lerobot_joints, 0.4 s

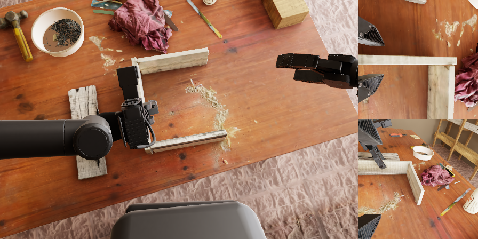R joints -19 -72 9 -99 -146 63 -24, 446 -231 250, 36 73 -58, 7 -64 -77, 108. L joints -78 47 -108 -127 125 -12 78, 413 126 64, 47 8 -88, 18 -98 1, 51. Camera 150 -1 868, 27 2 -96, 0 -100 -2
{"right_j1.pos": -19.3, "right_j2.pos": -72.2, "right_j3.pos": 8.6, "right_j4.pos": -99.0, "right_j5.pos": -146.1, "right_j6.pos": 62.7, "right_j7.pos": -24.3, "right_grip.pos": 100, "left_j1.pos": -77.9, "left_j2.pos": 47.3, "left_j3.pos": -108.5, "left_j4.pos": -127.0, "left_j5.pos": 125.4, "left_j6.pos": -11.9, "left_j7.pos": 77.7, "left_grip.pos": 47}

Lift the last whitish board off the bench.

{"right_j1.pos": -19.3, "right_j2.pos": -72.2, "right_j3.pos": 8.6, "right_j4.pos": -99.0, "right_j5.pos": -146.1, "right_j6.pos": 62.7, "right_j7.pos": -24.3, "right_grip.pos": 100, "left_j1.pos": -84.3, "left_j2.pos": 49.3, "left_j3.pos": -108.2, "left_j4.pos": -131.7, "left_j5.pos": 130.8, "left_j6.pos": -11.4, "left_j7.pos": 80.2, "left_grip.pos": 100}
